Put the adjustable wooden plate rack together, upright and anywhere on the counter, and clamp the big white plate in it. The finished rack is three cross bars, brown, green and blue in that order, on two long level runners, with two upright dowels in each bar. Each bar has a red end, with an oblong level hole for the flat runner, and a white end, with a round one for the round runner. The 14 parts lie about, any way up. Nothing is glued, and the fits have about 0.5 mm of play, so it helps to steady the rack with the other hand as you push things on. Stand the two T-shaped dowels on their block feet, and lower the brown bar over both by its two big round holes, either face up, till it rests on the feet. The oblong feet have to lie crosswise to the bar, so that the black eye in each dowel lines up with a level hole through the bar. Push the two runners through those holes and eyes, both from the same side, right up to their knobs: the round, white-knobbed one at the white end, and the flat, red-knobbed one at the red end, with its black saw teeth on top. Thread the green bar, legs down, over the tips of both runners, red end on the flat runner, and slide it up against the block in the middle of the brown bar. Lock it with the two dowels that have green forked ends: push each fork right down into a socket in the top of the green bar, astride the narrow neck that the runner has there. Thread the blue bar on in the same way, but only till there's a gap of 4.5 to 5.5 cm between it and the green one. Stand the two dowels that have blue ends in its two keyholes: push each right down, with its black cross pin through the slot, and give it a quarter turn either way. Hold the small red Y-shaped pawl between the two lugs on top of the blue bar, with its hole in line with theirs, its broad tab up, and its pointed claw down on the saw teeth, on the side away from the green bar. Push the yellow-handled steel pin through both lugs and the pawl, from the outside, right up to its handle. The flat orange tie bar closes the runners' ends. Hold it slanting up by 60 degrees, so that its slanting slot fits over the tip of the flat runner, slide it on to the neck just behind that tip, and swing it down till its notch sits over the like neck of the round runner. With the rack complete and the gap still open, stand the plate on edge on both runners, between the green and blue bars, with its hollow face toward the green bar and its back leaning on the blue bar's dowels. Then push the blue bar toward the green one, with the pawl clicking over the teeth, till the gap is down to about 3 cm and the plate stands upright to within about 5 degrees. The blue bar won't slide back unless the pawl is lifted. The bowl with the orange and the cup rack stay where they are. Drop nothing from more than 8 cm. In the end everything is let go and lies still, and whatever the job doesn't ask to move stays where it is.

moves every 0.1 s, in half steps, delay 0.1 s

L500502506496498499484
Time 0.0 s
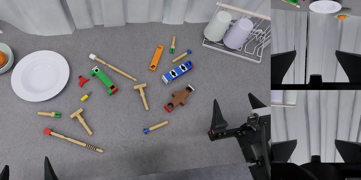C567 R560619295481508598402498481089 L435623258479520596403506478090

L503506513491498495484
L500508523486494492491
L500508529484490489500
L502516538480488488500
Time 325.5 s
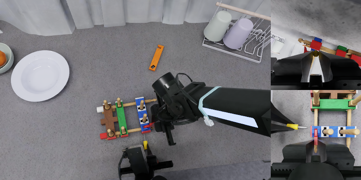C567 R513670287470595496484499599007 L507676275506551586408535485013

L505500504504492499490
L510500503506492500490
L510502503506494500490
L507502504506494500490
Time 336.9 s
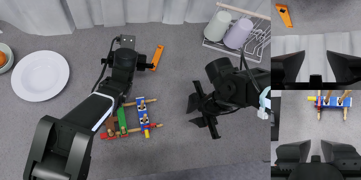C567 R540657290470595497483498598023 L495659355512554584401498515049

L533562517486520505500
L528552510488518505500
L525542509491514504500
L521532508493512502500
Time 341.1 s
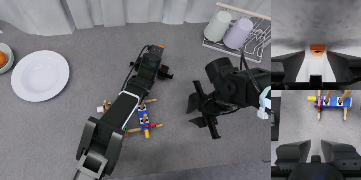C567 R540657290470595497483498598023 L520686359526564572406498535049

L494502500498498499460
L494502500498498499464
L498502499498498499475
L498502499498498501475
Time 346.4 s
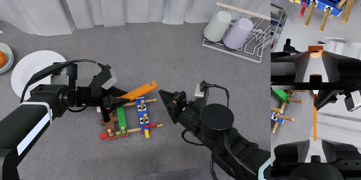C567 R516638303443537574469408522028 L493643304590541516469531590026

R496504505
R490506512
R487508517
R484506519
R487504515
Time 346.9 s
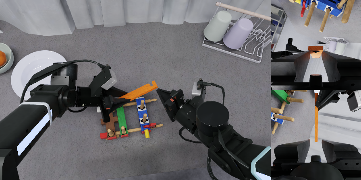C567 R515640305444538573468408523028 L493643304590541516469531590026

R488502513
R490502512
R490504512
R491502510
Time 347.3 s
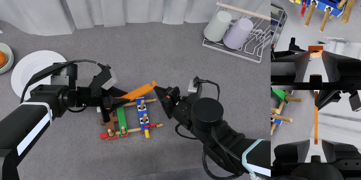C567 R513641308443537573469408523028 L493643304590541516469531590026

R492502508
R492504508
R492502506
R495500503
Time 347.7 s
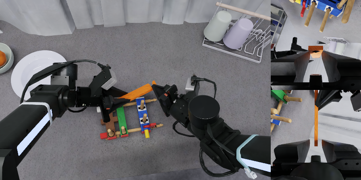C567 R512642309443537573469408523028 L493643304590541516469531590026

hold
hold
R498500499498498499472
R498500499498498499472
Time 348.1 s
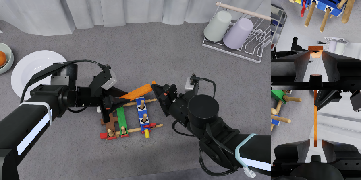C567 R512641309443537573469408522015 L493643304590541516469531590026

R500502500498498499486
R500500500500500500494
R500500500500500500494
R500500500500500500494
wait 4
L500500500500500500517
L500500500500500500517
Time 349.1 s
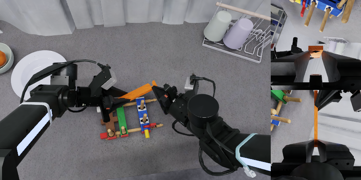C567 R512641309443538573469408523007 L493643304590541516469531590027

L500500500500500500514
hold
hold
hold
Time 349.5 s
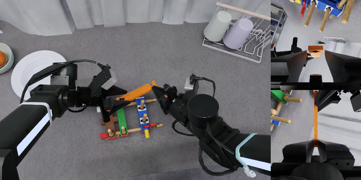C567 R511641309443538573468408523007 L493643304590541516469531590041

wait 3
L486496498
L474490497
L454490495503502503540
L441494494509502505540
R502492501501500496494 L434514490512504508535
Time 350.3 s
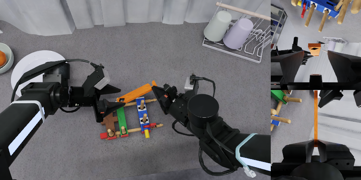C567 R511641309443538573469408523007 L486642303589542517469530590073

R504482501502498494494 L433532488516506511516
R504482501502498494494 L451532489514508508506
R504482501501498490494 L458546486514508510500
R506478500500496485494 L460556487516508511500
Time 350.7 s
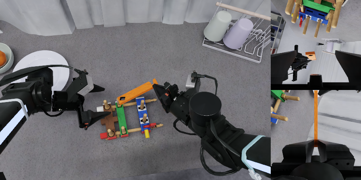C567 R512638309444539573465409521008 L476647301588544518471520593088

R508472500502496484494 L452566485515508513500
R511478497501496480494 L456572479513508512500
R513480497503494476494 L461572477514510510500
R515476498503494474494 L463574475514510510500
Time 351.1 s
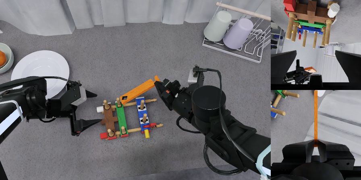C567 R513632309446543572455413518008 L468659298586547518474510596088

R511486497501496482494 L476548483509506507500
R514490495501496480494 L480550482509506507500
R516488496501494473494 L483562481510508507500
R515482498503494474494 L481566478507506506500
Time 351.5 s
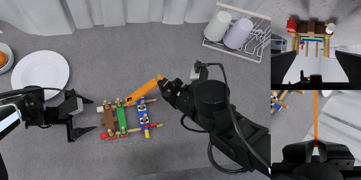C567 R516629309449549571443419515008 L464668295585549518478502597088

R516488494504492470494 L488560484505506505500
R519494493504490464494 L497556489505506504500
R521498493505488460494 L507548491
R522504494505488458494 L513534497
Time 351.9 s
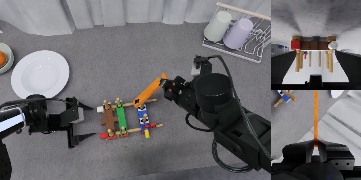C567 R519626308456556570427432508008 L463678292585550517481499598088

R522516494503488457494 L513518497
R521520493505488458494 L509512496
R520530495505488458494 L504510495
R520536495505488460494 L504508495
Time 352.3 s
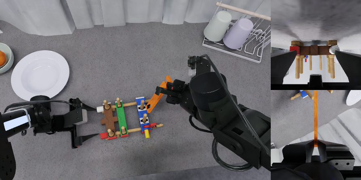C567 R523630307466565568411454500008 L465680293585550518481497598088

R518550495505488460494 L502508494
R517560492503488459494 L502508494
R514568494502488461494 L502506494
R511566497505488466494 L502506494
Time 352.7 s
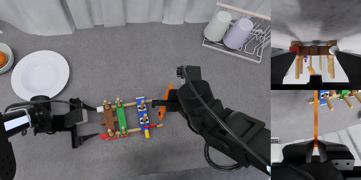C567 R526641305478572566403478492008 L465680293585550518481497598088

R507548498504492476494 L502506494
R502538499504494485494 L501504496
R501536498503496488494
R502538494501496490494
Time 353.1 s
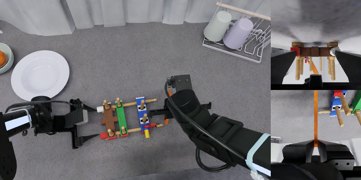C567 R527651304484574566401491486008 L465681292585551517481498598088

R501530496500496492494
R500518500
R501514498
R499514498501500498494
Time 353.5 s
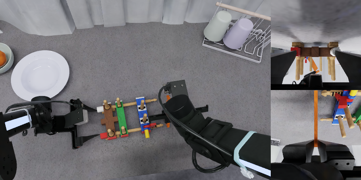C567 R527656303485574565401495484008 L465681292585551517481498598088

R499514496
R501514498501500498494
R501512498
R501514498501500498494
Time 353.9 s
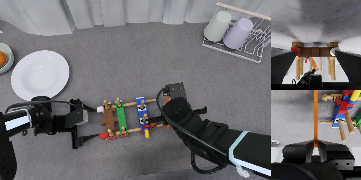C567 R527659302486575565402496483008 L465681292585551517481498598088

R501508498
hold
hold
hold
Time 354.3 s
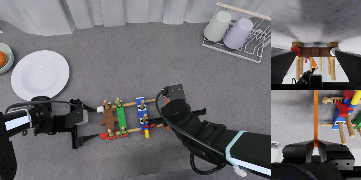C567 R527660302486575564402497482008 L465681292585551517481498598088

hold
R496500501
R492500500
R489500501500500500494
R489500501
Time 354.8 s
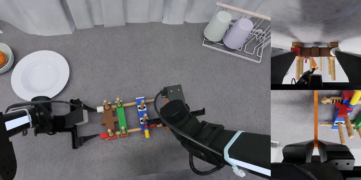C567 R525660302486575565402497482008 L465681292585551517481498598088

R494500500
hold
hold
hold
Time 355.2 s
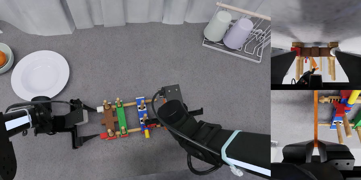C567 R525660302486575565402497482008 L465681292585551517481498598088

R498500499
R496500499
R492502498500498500494
R490502497
R488500499
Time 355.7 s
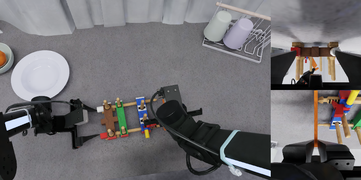C567 R524660302486575564402498481008 L465681292585551517481498598088

R485498500
R486498498
R487500496
R488500497
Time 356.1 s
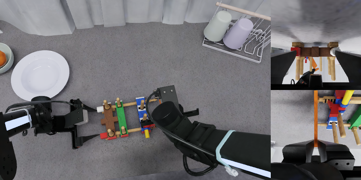C567 R521660301485575565402497481008 L465681292585551517481498598088

R488500497
R492500498
R494502498
R496502499
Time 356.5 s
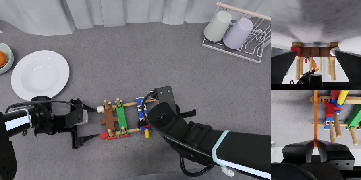C567 R519660301486575565402497481008 L465681292585551517481498598088

hold
hold
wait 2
R499502502498500499494
R499502504494500500494
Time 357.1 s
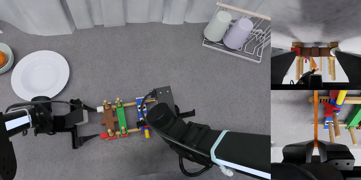C567 R519660301486575565402497481008 L465681292585551517481498598088

R500504508490500499494
R497506510486500498494
R497508512484498498494
R497508510482498497494
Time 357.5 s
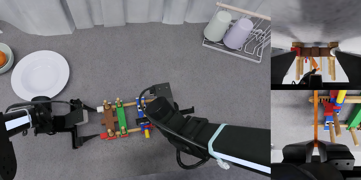C567 R518661303487580559402497482008 L465681292585551517481499598088

R497510510482498497494
R497510510482498497494
R499510510482498497494
R500510508482498497494
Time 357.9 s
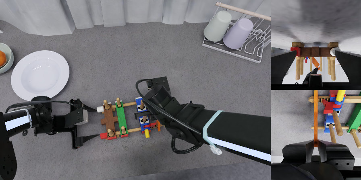C567 R518662305489586550402497483008 L465681292585551517481499598088

R498510508482498497494
R498510508482498497494
R498512508482498497494
R498512508482498497494
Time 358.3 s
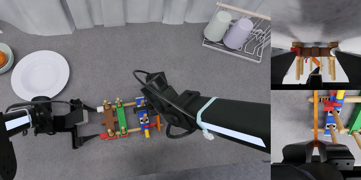C567 R517664307490591541402497483008 L465681292585551517481499598088

R500512506482498497494
R500512506482498497494
R498512506482498497494
R498512506482498497494
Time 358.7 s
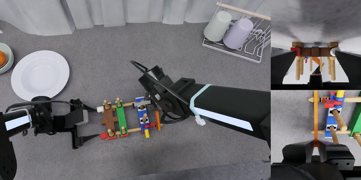C567 R517666309492595531402498483008 L465681292585551517481499598088

R498512506482498499494
R498512506482498499494
R498512506482498497494
R499514504482498497494
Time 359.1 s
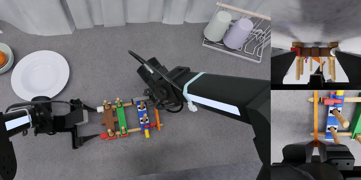C567 R516668311494598521402498483008 L465681292585551517481499598088

R501514504482500497494
R501514504482500499494
R501514504482498499494
R499514504482498497494
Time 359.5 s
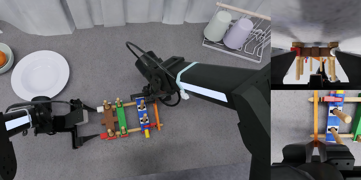C567 R516670312496599510401497483007 L465681292585551517481499598088

R499514502482498497494
R499514502482498497494
R499514502482500499494
R500514500480500499494
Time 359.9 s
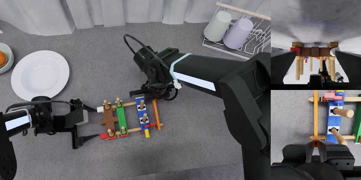C567 R516673314498600500401498483007 L465681292585551517481499598088

R500514500480500499494
R500516500482498499494
R501516498482498499494
R501516498480500499494
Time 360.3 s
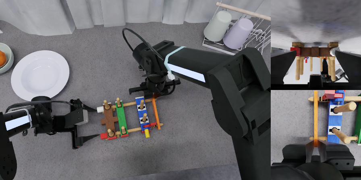C567 R516675315500599490401498483007 L465681292585551517481499598088

R501516498480500497494
R501516498480500497494
R501516498482498499494
R501516498482500499494
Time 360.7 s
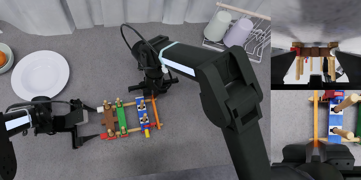C567 R515678315503598479401499483007 L465681292585551517481499598088

R501516498482500499494
R501516496482500499494
R501514496484500500494
R501512496486500498494
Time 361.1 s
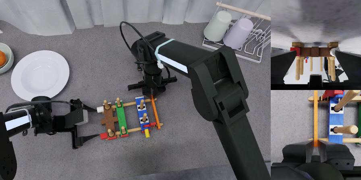C567 R515680316504595470401499483007 L465681292585551517481499598088

R501508496490500499494
R502506494494500500494
R502506494
R502506494
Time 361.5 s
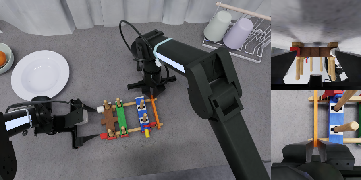C567 R515680316505594467401499483007 L465681292585551517481499598088

R502506494
R502506494
R501506496
R501504496
R501504496
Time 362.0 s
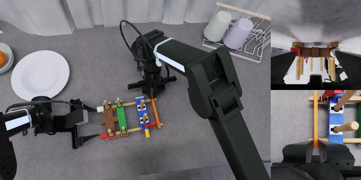C567 R515681316504594467401498483007 L465681292585551517481499598088

R501504496
R501504496
R501504498
R501504498
R501504498
R501504498500500500514 L492490498
R501504498500500500508 L486480498501498502500
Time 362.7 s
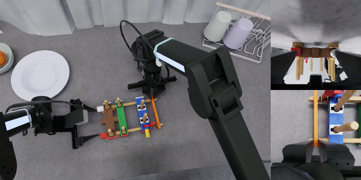C567 R515681316504594467401498483010 L465681292585551517481499598088

L479472500502494507460
L476470506503492511460
R496480505 L472482511503486519460
R495462511 L470490517501480525479
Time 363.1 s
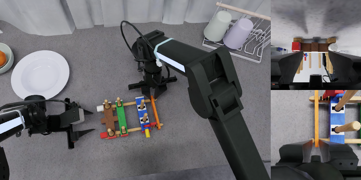C567 R516681316504594466401499483015 L461676293581555522477496597045

R495448517 L470496525504476530491
R500440516 L471498529505472533500
R504458507 L473498532505470533500
R506478500 L470496533505470533500
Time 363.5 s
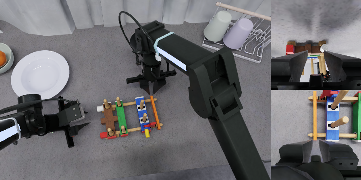C567 R514674319504594467401498483015 L457676297564569534464488592036

R504488499 L470496533505470533500
R504488501 L470496533505470533500
R501490502 L468496533507470533500
R501494502 L468494533507470533500
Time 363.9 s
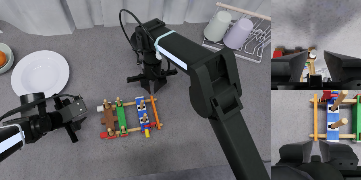C567 R515673319504594466401498483015 L452677302541579545452477585036

R499494502 L466492532507470533500
L468492533508470531500
L467492530510470532500
L467490530510470532500
